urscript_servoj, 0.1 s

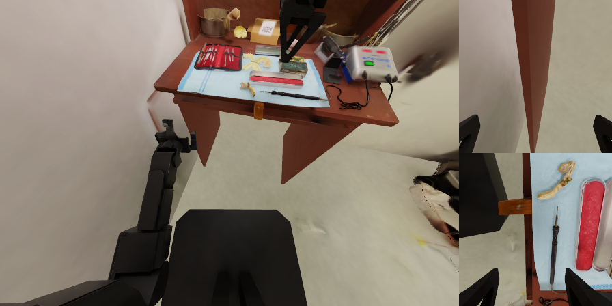R joints -122 27 115 -91 -116 22 81, 540 -92 132, -1 1 -100, 98 -20 -2, 59. L joints -4 -5 0 106 5 -1 -32, 559 222 -171, 94 -2 -34, -3 -100 -1, 99. Torso joints 200. Base. Camera 217 27 254, 50 -1 -87, 0 -100 1
servoj([-2.1227, 0.4642, 1.9989, -1.5901, -2.0183, 0.3822, 1.4115]) # right
rq_move(104) # right
servoj([-0.0643, -0.0923, 0.0068, 1.8495, 0.0849, -0.0125, -0.5595]) # left
rq_move(1) # left
set_torso([0.200])
set_base([0.000, 0.000, 0.0000])

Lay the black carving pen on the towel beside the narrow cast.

servoj([-2.1429, 0.4580, 2.0117, -1.5861, -2.0291, 0.3880, 1.3990]) # right
rq_move(103) # right
rq_move(2) # left
set_base([0.000, 0.000, 0.0003])
